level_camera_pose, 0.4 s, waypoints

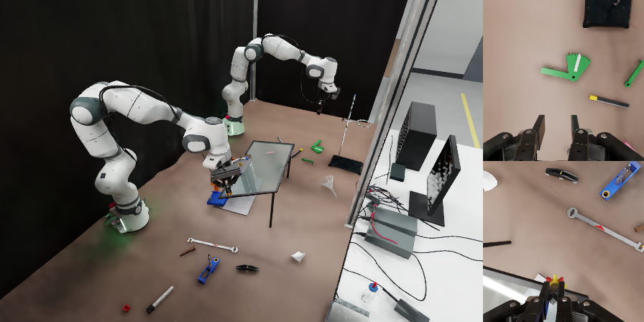R -61 850 929, 14 99 -4, -97 13 -22, 12. L 529 839 1695, -4 100 4, -45 1 -89, 34. Camera 1122, 0 60 80, 100 0 0
R485712482514599496403513478012 L632710674496600504455501411034

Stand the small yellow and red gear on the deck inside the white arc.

R486709524520598492407516466000 L632710674496600503455501411033
